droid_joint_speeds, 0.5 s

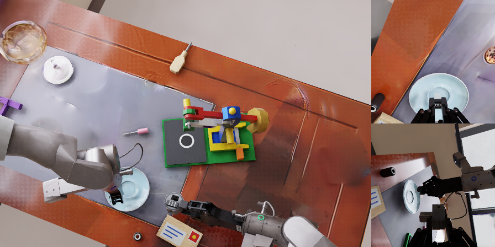R joints 52 57 -101 -101 -45 -35 -21, 248 1 143, -6 97 -22, 24 23 94, 22. L joints -80 51 116 -121 76 -59 -33, 241 178 51, 0 -1 -100, 84 55 -1, 11. Camera 149 -37 1093, 29 11 -95, 35 -94 0

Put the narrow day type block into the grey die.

[0.00, 0.00, 0.00, 0.00, 0.00, 0.00, 0.00, 0.90, -0.60, -0.11, -0.08, -0.08, 0.06, -0.26, 0.79, 1.00]
